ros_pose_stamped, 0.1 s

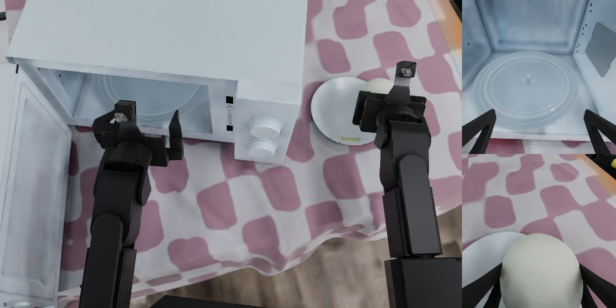R 570 -201 59, 80 0 -60, 1 -100 1, 73. L 449 232 119, 95 1 -33, 2 -100 3, 99. Camera 110 41 795, 38 5 -92, 12 -99 0
right_pose: {position: {x: 0.5704, y: -0.2008, z: 0.0594}, orientation: {x: 0.894, y: 0.005, z: 0.448, w: 0.001}}
right_gripper: {position: 0.0733}
left_pose: {position: {x: 0.4486, y: 0.2316, z: 0.1188}, orientation: {x: 0.814, y: 0.016, z: 0.581, w: 0.006}}
left_gripper: {position: 0.0991}

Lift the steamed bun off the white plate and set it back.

right_pose: {position: {x: 0.5780, y: -0.2293, z: 0.0767}, orientation: {x: 0.888, y: 0.004, z: 0.460, w: -0.004}}
right_gripper: {position: 0.0725}
